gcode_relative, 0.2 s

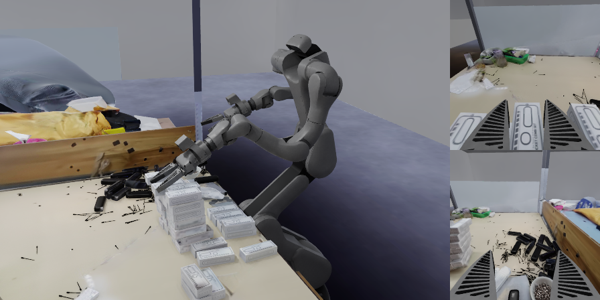R 354 -261 297, 93 -1 -36, -1 -100 0, 119. L 696 196 236, 86 9 -50, 11 -99 0, 70. Camera 960 1689 921, -32 -88 -34, -94 34 0

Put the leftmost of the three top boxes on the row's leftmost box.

T1 G91 G1 X0.0 Y0.0 Z0.0 A0.0 B0.0 C0.0 S118.9
T2 G91 G1 X0.0 Y0.1 Z-1.0 A0.0 B0.2 C-0.4 S64.3
